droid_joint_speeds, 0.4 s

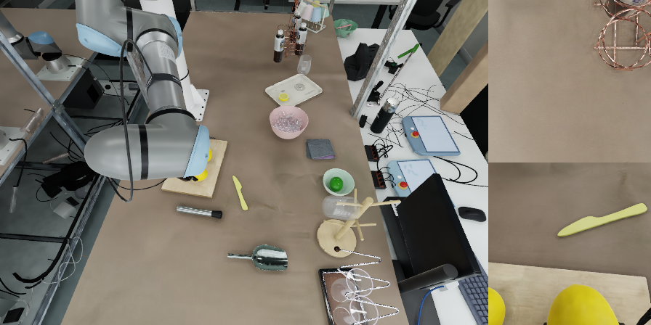R joints -29 -133 124 -62 37 126, 174 -518 60, 57 -2 -82, -2 -100 1, 63. L joints -86 -86 -99 -85 -134 -9, 449 804 212, -7 3 -100, 12 -99 -4, 88. Camera 442 -1123 1026, -5 58 -82, 100 7 -1

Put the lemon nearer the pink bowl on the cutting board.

[-0.01, -0.01, 0.00, 0.02, -0.01, 0.01, 0.01, 0.00, 0.00, 0.00, 0.00, 0.00, 0.00, 0.00]
